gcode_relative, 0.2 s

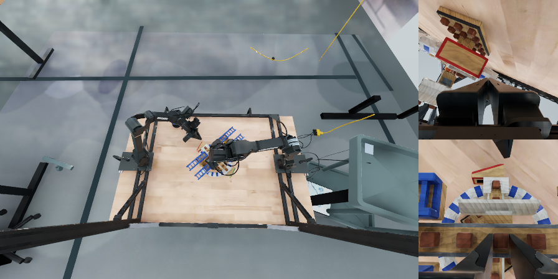R 7 -16 205, 36 35 -87, 69 -72 0, 13. L 146 90 97, -49 -73 -48, 85 -29 -44, 0. Camera -290 22 1046, 41 1 -91, 2 -100 0

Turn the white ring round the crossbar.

T1 G91 G1 X0.0 Y0.0 Z0.0 A0.0 B0.0 C0.0 S0.0
T2 G91 G1 X9.0 Y-25.0 Z-3.5 A0.1 B0.0 C-4.0 S0.0
